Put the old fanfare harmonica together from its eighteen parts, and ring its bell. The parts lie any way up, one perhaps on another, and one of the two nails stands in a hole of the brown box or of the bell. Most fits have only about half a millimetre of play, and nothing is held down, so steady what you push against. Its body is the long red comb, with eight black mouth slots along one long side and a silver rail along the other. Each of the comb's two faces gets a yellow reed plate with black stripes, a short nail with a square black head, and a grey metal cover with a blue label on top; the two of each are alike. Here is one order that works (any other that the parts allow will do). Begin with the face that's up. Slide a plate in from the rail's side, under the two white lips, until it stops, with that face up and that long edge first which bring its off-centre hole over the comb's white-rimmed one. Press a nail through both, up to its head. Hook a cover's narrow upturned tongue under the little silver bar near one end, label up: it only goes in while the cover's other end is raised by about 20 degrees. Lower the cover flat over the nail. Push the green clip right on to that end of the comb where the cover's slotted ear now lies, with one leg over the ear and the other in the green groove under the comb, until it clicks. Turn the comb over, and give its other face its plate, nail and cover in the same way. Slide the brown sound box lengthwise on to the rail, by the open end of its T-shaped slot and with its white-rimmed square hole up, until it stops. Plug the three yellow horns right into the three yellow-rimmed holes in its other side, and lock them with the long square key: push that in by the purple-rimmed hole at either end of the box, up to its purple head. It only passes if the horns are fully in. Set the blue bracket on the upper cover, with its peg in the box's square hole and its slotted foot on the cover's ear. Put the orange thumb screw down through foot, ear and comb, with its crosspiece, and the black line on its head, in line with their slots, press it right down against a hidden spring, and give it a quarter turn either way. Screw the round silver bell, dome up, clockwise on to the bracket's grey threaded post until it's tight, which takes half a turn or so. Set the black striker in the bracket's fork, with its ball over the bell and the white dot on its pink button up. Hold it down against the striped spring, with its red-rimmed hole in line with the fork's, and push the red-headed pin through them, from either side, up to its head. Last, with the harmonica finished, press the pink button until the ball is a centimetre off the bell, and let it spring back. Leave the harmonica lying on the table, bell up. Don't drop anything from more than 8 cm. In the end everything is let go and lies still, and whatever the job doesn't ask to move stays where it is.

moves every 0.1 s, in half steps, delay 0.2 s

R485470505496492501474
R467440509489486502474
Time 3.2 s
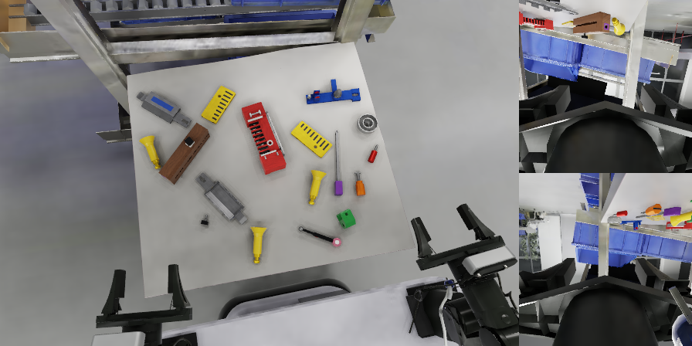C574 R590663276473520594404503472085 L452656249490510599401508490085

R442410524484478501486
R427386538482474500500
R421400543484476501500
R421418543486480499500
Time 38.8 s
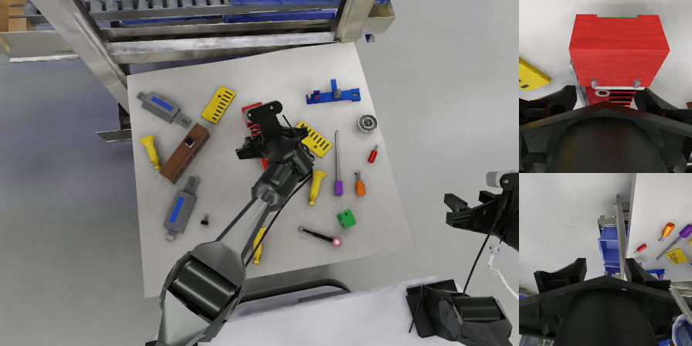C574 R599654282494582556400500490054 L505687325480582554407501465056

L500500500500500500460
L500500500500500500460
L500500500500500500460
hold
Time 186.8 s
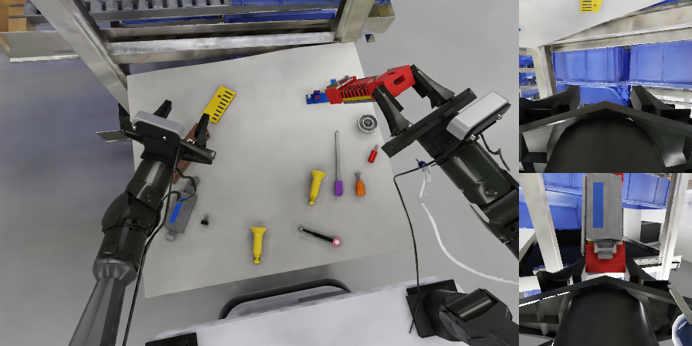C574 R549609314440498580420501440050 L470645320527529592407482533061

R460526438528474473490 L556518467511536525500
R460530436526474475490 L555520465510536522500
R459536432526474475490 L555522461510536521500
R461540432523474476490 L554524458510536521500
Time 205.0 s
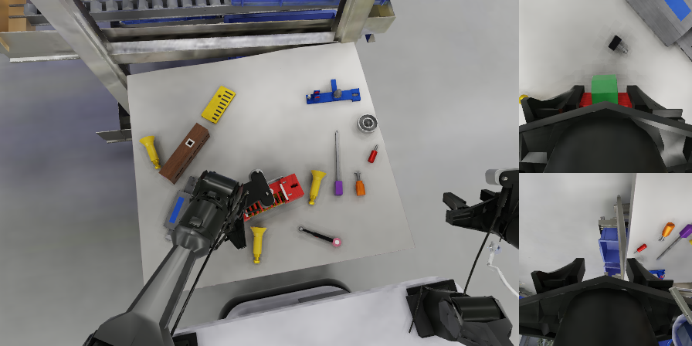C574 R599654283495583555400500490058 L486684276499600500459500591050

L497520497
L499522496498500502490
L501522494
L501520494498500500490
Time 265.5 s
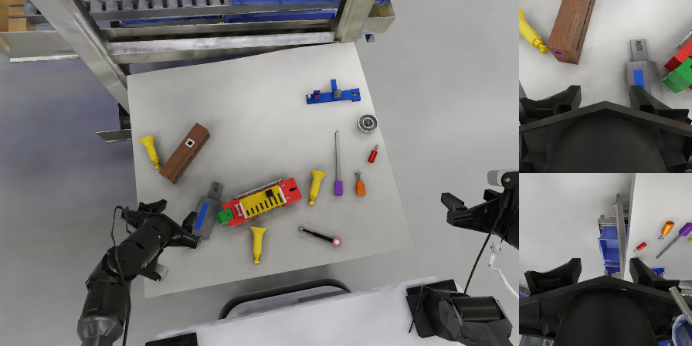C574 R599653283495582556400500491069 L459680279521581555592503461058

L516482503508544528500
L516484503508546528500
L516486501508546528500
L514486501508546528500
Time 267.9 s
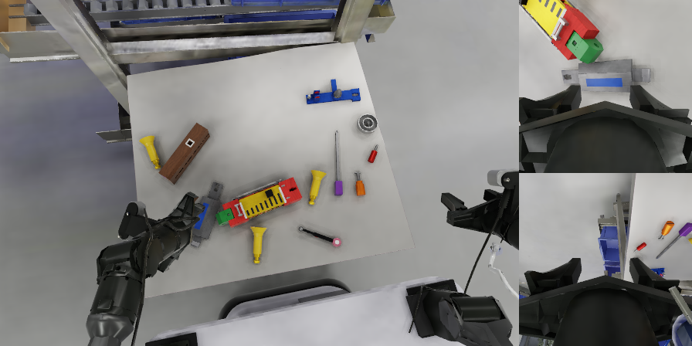C574 R599653283495582556400500491069 L469678271522591535455541421059

L503496505509550526500
L503496505509550526500
L503498505509550524500
L503498505507550524500
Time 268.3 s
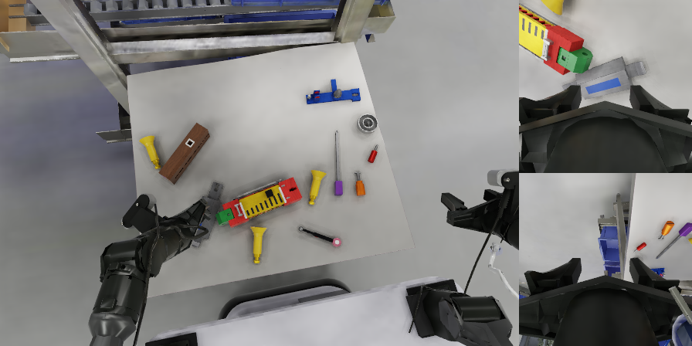C574 R599653283495582556400500491069 L469678270519593532432536436058

L503498505507550524500
L501496504507550524500
L501496504507552524500
L501498506507552524500
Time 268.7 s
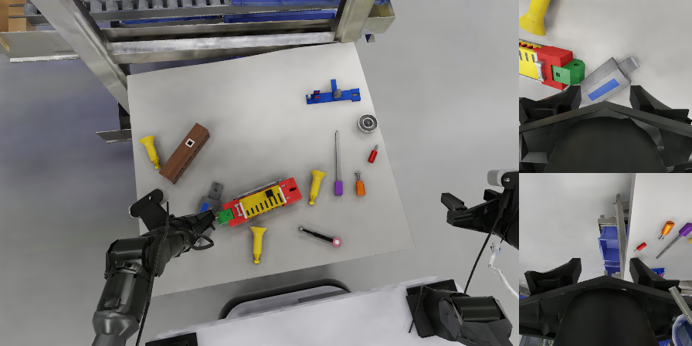C574 R599653283495582556400500491069 L470678269517594529415529457058

L501498506507552524500
L501498506507552524500
L501498506507552524500
L501498506507552524500
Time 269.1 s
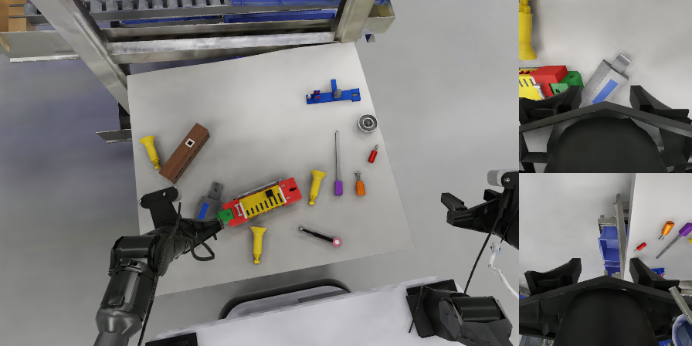C574 R599653283495582556400500491069 L470678268514595527404520481059

L501500506507550524500
L500500508506550522500
L498502508506552522500
L500506510504540517500
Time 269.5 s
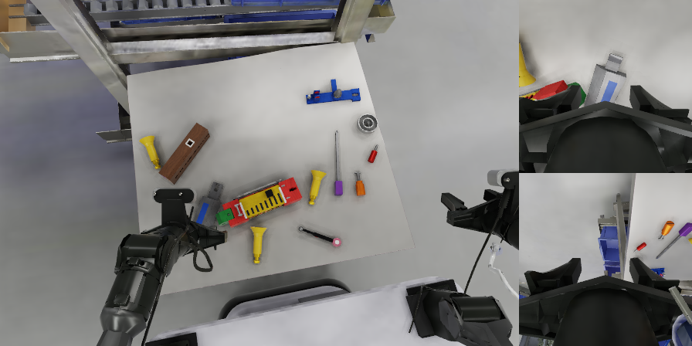C574 R599653283495582556400500491069 L470679267511596525401509507059

L500510510505528513500
L499514512504518509500
L499516512505514507500
L499518512505514507500
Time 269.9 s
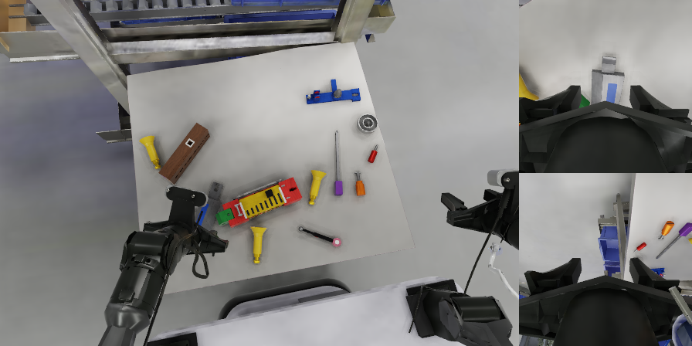C574 R599653283495582556400500491069 L470680267509597523403504523059

L500516510505512507500
L500510510505510505500
L500506508505508503500
L500504508505506503500
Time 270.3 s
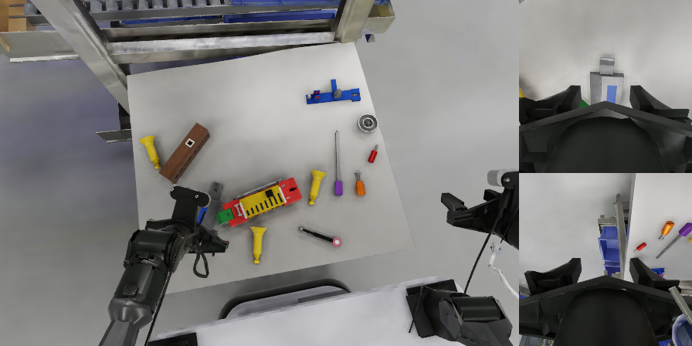C574 R599653283495582556400500491069 L470682268508597523404502526059

L498502508503506503500
L500502508503506503500
L501502506503504503500
L501500506
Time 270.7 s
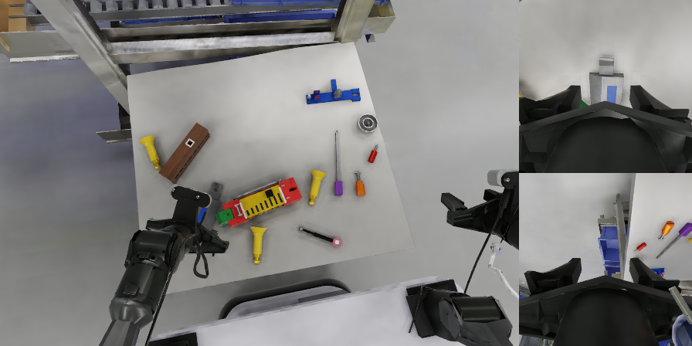C574 R599653283495582556400500491069 L470682268508597524404502528059

hold
hold
hold
hold
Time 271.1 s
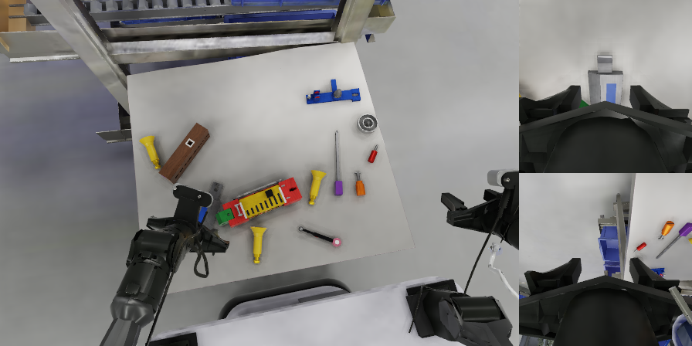C574 R599653283495582556400500491069 L470682269508597525404500530059

L498508502
L498514502
L498514502
L498514502
L500514502
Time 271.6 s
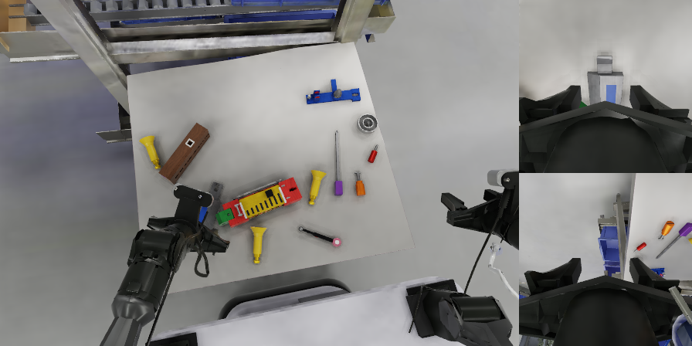C574 R599653283495582556400500491069 L470684269508597525404500530059

L500514502
L500514502
L500516502
L500514500
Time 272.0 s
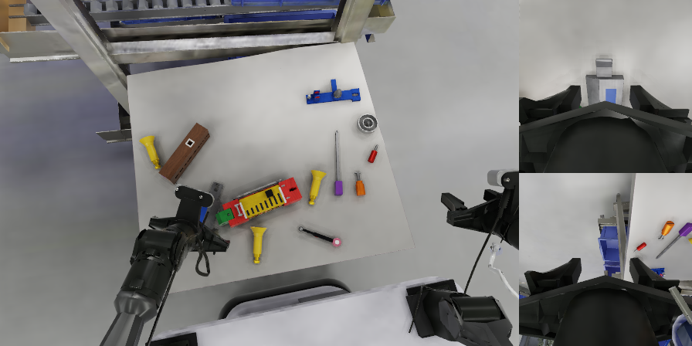C574 R599653283495582556400500491069 L470686269507597525404500530059

L500508500
hold
hold
hold
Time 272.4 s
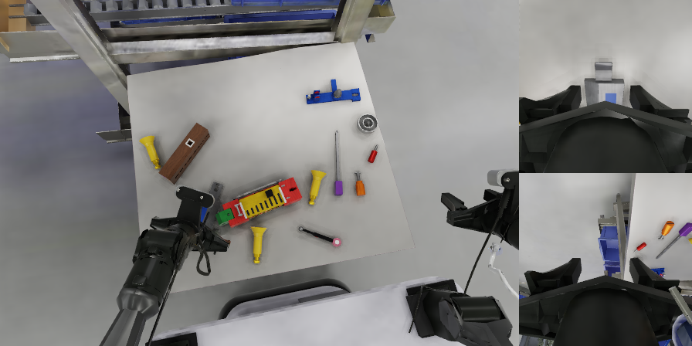C574 R599653283495582556400500491069 L470688270507597525404500529059

L500500500500502500460
L500500500500502500460
L500500500500500500460
L500500498500500500460
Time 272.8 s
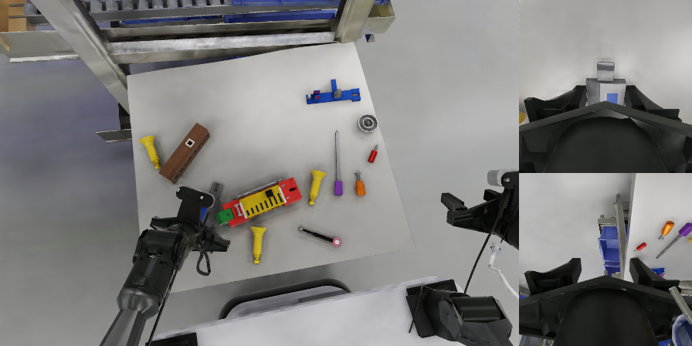C574 R599653283495582556400500491069 L470688270507597525405499530044

L500500498500500500460
L500500498500500500460
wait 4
R482502506494484499494 L500490500
R462504514491470496494 L500478500
R447504519489456496500 L500470498
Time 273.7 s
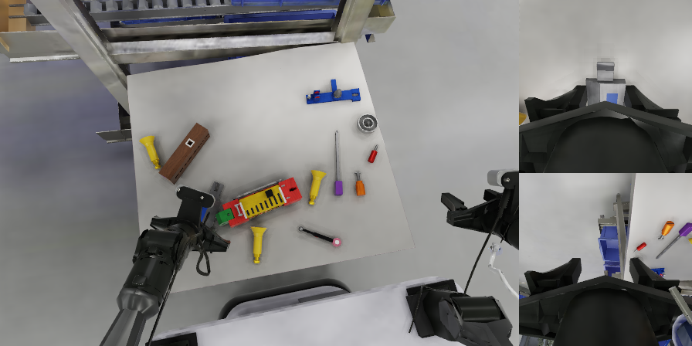C574 R599654283495583556401500490067 L470688270507597525405499530044

R439500520488452497500 L500462500
R437500517490450500500 L500454508
R435500515490450500500 L497452512504500499490
R432500512491450502500 L499442514509502496490
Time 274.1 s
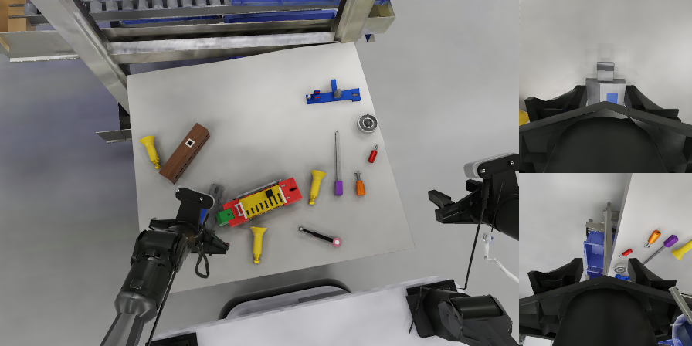C574 R591655287485587547406502466063 L470685268507597523405500531044

R430502510491450504500 L498434518511504494490
R429500507491450504500 L511426527516516491490
R427500505492448507500 L521422535521526488490
R426500503492448507500 L535432538521536486490
